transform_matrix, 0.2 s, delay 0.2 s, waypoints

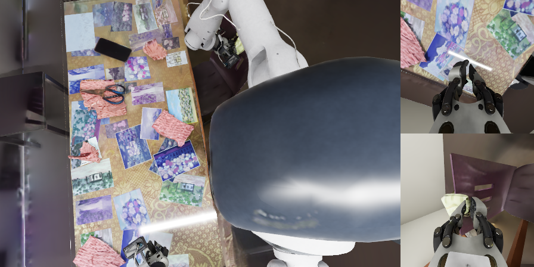R 24 -593 40, -75 -9 -65, 60 33 -73, 9. L 376 249 131, 26 -39 -88, -83 -56 0, 0. Camera 204 12 1002, 0 -20 -98, -100 2 0
right matrix: -0.278 0.597 -0.752 0.024 0.941 0.328 -0.087 -0.593 0.195 -0.732 -0.653 0.040; gripper: 0.009
left matrix: 0.497 -0.827 0.264 0.376 -0.731 -0.563 -0.386 0.249 0.468 -0.001 -0.884 0.131; gripper: 0.000

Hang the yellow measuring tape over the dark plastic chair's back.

right matrix: -0.291 0.554 -0.780 0.031 0.942 0.308 -0.133 -0.586 0.167 -0.774 -0.611 0.018; gripper: 0.000
left matrix: 0.500 -0.822 0.273 0.375 -0.724 -0.569 -0.389 0.249 0.475 -0.003 -0.880 0.131; gripper: 0.001
